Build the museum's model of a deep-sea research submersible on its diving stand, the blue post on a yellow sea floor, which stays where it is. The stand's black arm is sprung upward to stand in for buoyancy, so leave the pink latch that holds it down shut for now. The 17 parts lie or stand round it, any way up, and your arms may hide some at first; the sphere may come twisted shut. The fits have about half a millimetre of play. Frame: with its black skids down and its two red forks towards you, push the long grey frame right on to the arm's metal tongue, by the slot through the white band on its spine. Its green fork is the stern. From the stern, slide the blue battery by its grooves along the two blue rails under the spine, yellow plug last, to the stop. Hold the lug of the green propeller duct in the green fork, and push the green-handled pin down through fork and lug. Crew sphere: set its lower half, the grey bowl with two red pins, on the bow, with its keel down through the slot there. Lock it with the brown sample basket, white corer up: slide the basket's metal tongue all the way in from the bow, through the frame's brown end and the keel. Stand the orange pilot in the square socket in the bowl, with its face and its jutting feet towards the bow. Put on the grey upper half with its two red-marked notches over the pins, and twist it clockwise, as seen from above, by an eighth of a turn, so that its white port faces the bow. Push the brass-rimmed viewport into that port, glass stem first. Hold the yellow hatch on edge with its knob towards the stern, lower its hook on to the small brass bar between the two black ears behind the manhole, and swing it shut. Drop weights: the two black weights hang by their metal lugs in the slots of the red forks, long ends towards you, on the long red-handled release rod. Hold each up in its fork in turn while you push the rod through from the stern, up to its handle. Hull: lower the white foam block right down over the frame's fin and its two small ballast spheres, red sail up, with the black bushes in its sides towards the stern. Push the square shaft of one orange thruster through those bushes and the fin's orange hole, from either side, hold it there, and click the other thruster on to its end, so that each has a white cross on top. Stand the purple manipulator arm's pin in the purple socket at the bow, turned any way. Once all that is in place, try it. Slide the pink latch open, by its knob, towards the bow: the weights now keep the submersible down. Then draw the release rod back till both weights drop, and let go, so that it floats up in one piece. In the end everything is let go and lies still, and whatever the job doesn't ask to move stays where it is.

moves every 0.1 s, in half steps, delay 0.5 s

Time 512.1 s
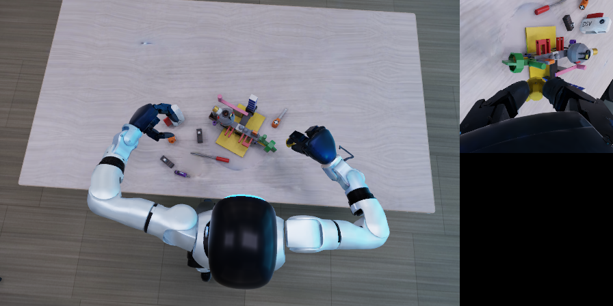C577 R545700308440574531442433547014e587677245 L456699320573566486527491596034e429658263

R442490537496524534490
R436498538496524532490
R434502538496524532490
R430508538498524530490
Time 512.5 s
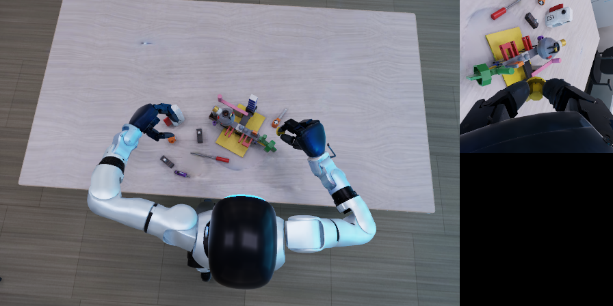C577 R537696315430560539468424557014e582686247 L456699320573566486527491596034e429658263

R428516536498524528490
R449516525499516516490
R449518521499514516490
R447516521501514518490
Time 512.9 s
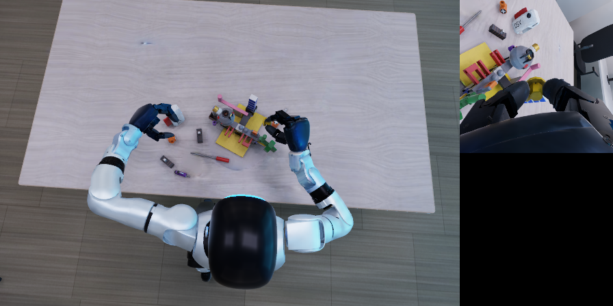C577 R526695322424544548496422563014e572697252 L456699320573566486527491596034e429658263

R441514521501514522490
R451514517503510514490
R457510511503506510490
R460504508504502508490
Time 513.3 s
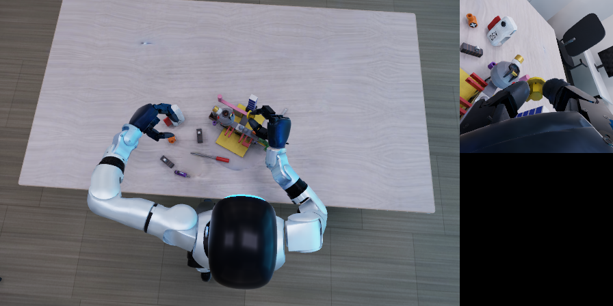C577 R517699328425534557515425565014e559704257 L456699320573566486527491596034e429658263

R464502504504500506490
R468498502506498506490
R474498499506496504490
R478498497506496502490
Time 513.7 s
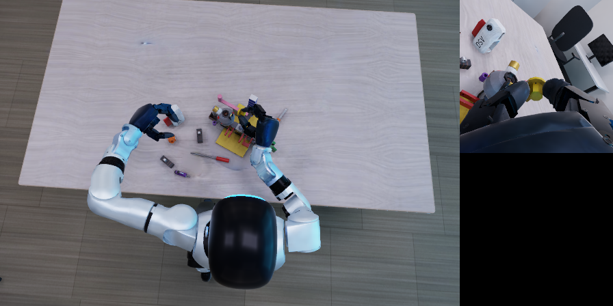C577 R509703332427527563530430564014e549706259 L456699320573566486527491596034e429658263

R480500497506494502490
R478500495506494502490
R478498497506494502490
R478492495506494502490
